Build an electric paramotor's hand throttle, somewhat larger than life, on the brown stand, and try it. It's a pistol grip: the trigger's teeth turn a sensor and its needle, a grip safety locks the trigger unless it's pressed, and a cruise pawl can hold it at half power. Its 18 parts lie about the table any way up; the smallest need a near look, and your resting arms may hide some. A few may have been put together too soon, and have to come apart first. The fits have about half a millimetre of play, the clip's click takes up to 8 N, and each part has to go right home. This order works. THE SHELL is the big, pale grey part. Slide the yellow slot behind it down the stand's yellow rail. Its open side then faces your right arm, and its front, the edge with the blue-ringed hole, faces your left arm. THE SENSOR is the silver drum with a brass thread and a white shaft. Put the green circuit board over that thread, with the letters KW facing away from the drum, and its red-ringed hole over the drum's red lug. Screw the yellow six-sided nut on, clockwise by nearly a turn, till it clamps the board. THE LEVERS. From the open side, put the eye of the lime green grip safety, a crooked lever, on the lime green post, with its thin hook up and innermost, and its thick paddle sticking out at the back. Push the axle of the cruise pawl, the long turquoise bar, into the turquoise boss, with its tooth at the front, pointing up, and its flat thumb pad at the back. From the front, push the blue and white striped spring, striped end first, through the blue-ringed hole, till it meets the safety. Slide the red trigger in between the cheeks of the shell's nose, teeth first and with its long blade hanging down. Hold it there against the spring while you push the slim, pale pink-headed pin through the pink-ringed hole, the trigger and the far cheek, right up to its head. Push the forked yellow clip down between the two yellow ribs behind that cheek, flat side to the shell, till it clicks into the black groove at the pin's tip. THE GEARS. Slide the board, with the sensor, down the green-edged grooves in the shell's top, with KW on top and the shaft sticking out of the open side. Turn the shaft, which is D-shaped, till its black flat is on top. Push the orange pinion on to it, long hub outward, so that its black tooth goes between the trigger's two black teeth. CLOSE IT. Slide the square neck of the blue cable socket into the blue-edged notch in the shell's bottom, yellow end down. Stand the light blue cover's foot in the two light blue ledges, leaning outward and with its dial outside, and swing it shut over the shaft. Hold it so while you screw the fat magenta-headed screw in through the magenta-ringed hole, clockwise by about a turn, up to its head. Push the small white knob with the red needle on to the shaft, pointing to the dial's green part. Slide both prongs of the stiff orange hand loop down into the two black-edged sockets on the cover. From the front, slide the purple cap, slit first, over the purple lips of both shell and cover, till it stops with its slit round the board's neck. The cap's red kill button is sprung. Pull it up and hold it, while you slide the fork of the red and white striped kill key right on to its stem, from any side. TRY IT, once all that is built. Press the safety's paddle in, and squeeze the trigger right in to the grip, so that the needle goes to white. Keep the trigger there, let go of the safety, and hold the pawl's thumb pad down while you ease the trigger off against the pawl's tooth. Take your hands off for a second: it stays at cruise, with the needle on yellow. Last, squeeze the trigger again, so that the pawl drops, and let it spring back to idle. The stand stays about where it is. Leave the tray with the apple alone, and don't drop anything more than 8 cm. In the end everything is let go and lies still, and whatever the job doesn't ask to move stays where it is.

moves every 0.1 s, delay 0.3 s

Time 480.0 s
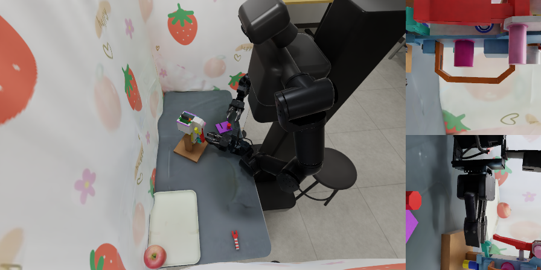C556 R545726432460524411409500541044e599646501 L508720399409505541541500591025e595666328

R498498497
R498499499
R499499498
R499499498
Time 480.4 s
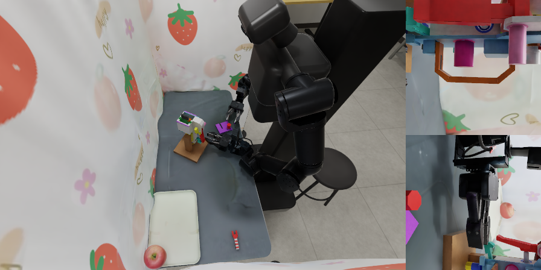C556 R544728430460526412409500541044e599647500 L508720399409505541541500591025e595666328

R499499499
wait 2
R496501493
R494502488
R495501490
R496501492
R496502492
R496502492
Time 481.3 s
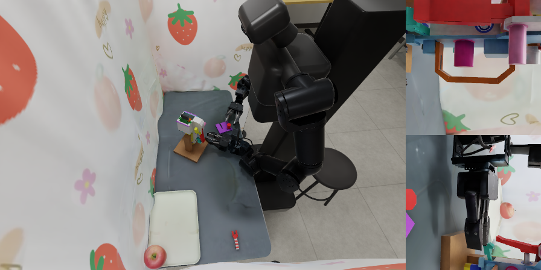C556 R542728428461526412409500541044e598648499 L508720399409505541541500591025e595666328

R497502493
R498502494
R498502494
R497502494
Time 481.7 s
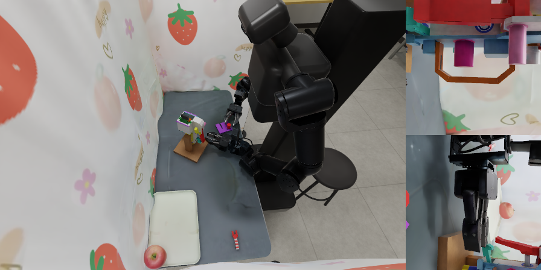C556 R541729425460525412409500541044e598649498 L508720399409505541541500591025e595666328

R498501496
hold
hold
hold
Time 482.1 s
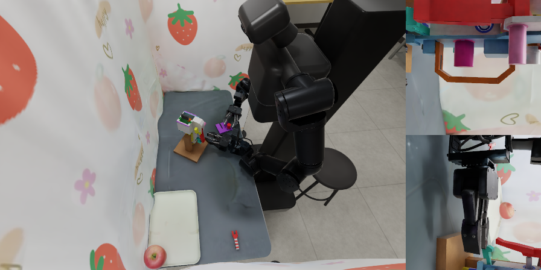C556 R540729423460525412409500541044e598650497 L508720399409505541541500591025e595666328

R500500500500500501460
R500500500500500501460
R500500500500500500469
R500500500500500500480
R500500500500500500480
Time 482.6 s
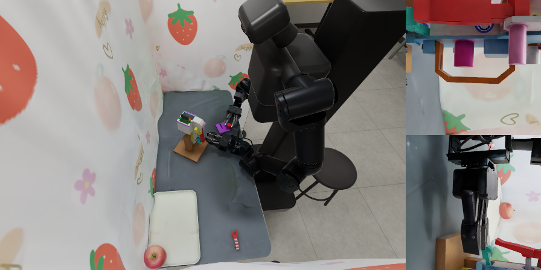C556 R540729422460525412409500541027e597650496 L508720399409505541541500591025e595666328

R500500500500500500480
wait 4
L513499495500507500500
L526498490500515500500
L529497481499518500500
L525492480500518500500
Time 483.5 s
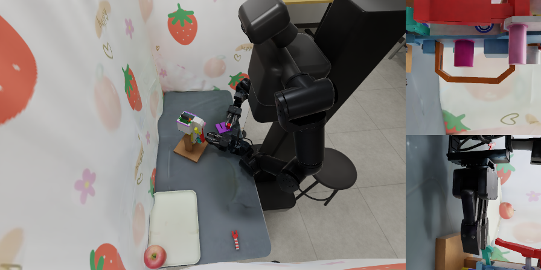C556 R540729422460525412409500541022e597651496 L509720399410504543543500590025e595665326

R499481498 L511484479500517500500
R498461496 L499478478499517500500
R498455486 L488474479500518501500
R497461476 L485475481500518501500
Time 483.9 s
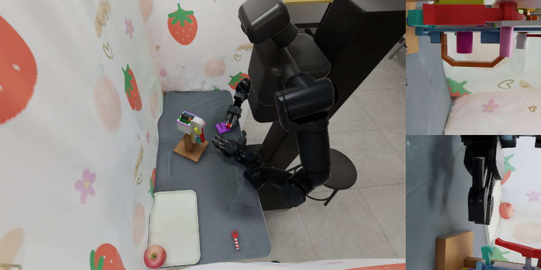C556 R540728422460525412409500541022e598649497 L519718393423505564564499577025e595660313

R495467472 L483477483499516502500
R494471474 L484480485499514502500
R495478479 L487484489500511501500
R495477477 L487484489500511501500
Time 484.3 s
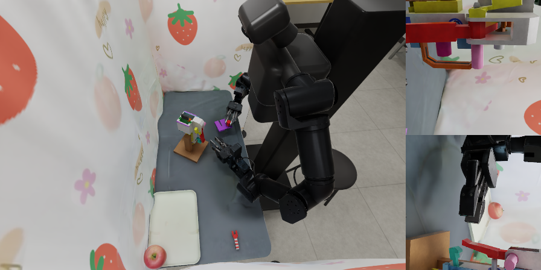C556 R537713415460526412409500541022e603642502 L516708385442505581581499558025e588652298

R494477474 L487483489499513500500
R494477476 L485485488499511501500
R494478476499495501490 L486484489500511501500e489494494
R493476474499490501490 L487485488500512501500e488495495
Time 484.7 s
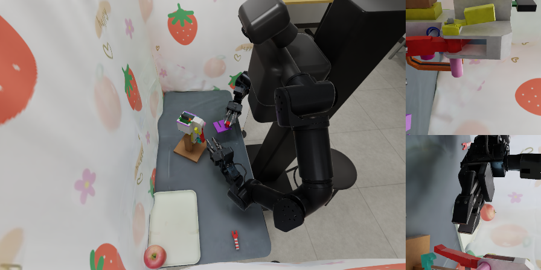C556 R535705406461526412409500541022e605641501 L511702380458504591591499542025e581648292

R490475475499490501490 L484484487499510502500
R489474477499489501490e479514504 L484485487499510501500
R489471477499487501490e474516503 L484483487499511501500
R488471479499488502490 L484485488499511501500
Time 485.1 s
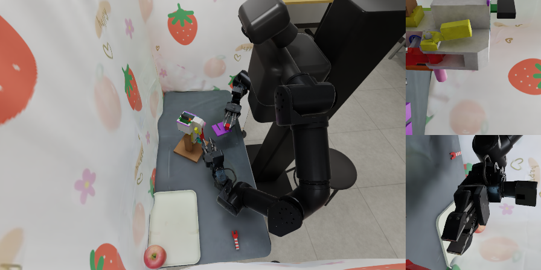C556 R533696396469526409405500533022e604643500 L507695376474504597597499526025e575645289

R486470481499488502490 L489491492499506501500
R485468483499487502490 L494497497
R483467485499488503490
R483467489499488502490
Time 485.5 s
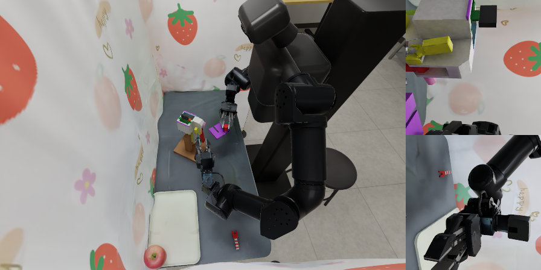C556 R530687387485526405401501515022e595650499 L502690372489504599599499511025e570643288

R482465492499488502490
R480466494499489503490
R478467497499489503490
R478470499499489502490
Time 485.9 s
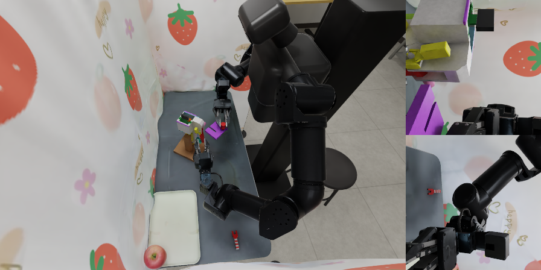C556 R525675382504525403400502497022e583657497 L501689372490504599599500510025e569643287

R479473499499491503490
R483481499499493503490
R485492502500496502490
R486501503500498501490
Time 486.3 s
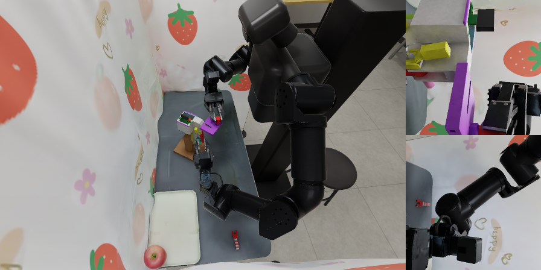C556 R518663381520524405402501480022e568662493 L501689372490505599599500510025e569642287

R488504503500498500490
R490503503
R491502503500499501490
R493502502
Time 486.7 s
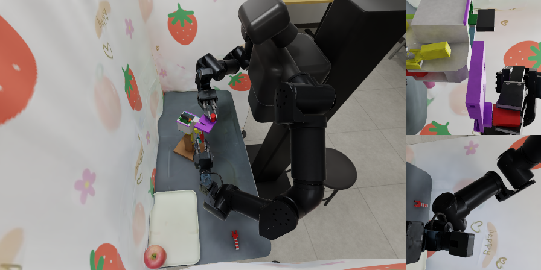C556 R513661382525524406404499474022e560663492 L501689372490505599599500510025e569642287

R493502502500499500490
R493502502
R494501502500499500490
R497500501
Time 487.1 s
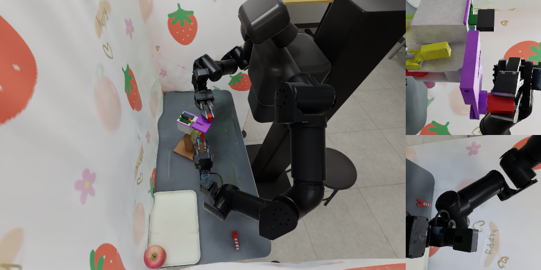C556 R510662383527525407404499472022e557663491 L501689372490505599599500510025e569642287

hold
hold
hold
hold
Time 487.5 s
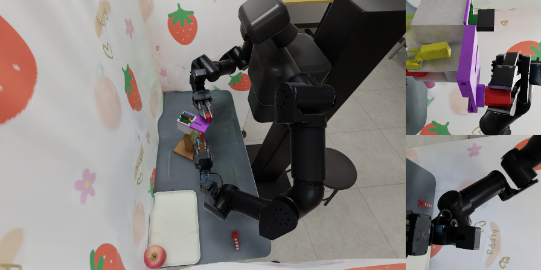C556 R508663384528525407404500471022e556663491 L501689372490505599599500510025e569642287

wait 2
R499501500
R499502501
R499503502499499500490
R498503502
R498505502
R498503502
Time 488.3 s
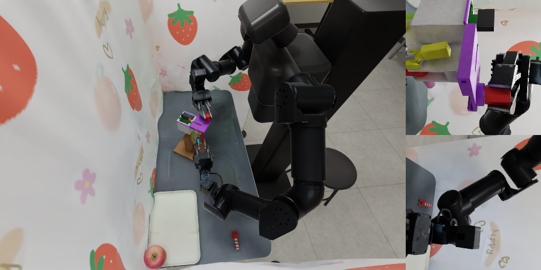C556 R508663384528524407404499471022e555663491 L501689372490505599599500510025e569642287

R498503502
R498504502
R498503502
R498502502
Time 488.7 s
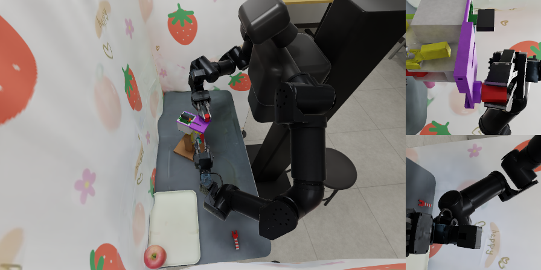C556 R507664385529524407405499470022e555663491 L501689372490505599599500510025e569642287

R498501502
R497501502
R497501502
R497501502
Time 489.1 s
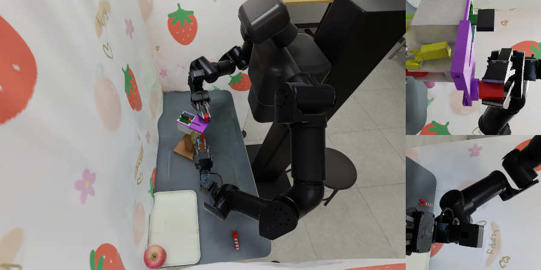C556 R507665385529523407405499470022e555663491 L501689372490505599599500510025e569642287

R498501502
R498501502
R496501503
R494501504
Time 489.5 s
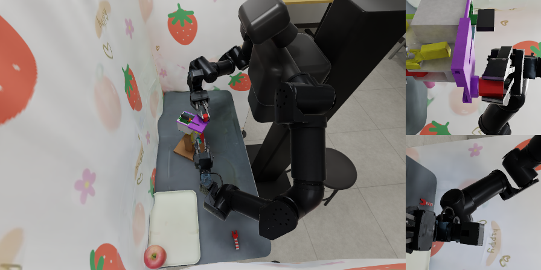C556 R506665385529523407405499470022e555663491 L501689372490505599599500510025e569642287

R493500504
R492501504
R491501505
R490501505
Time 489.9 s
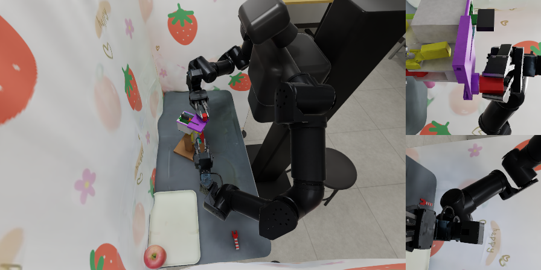C556 R505665386530523407405499470022e554663491 L501689372490505599599500510025e569642287

R488501505
R500500500500500500490
R500500500
R503500499
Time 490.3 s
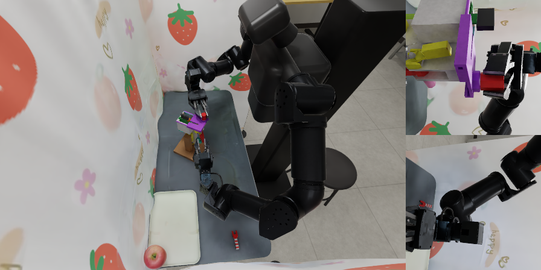C556 R504665387531522408405500468022e553662491 L501689372490505599599500510025e569642287

hold
hold
hold
R501501500500501501490
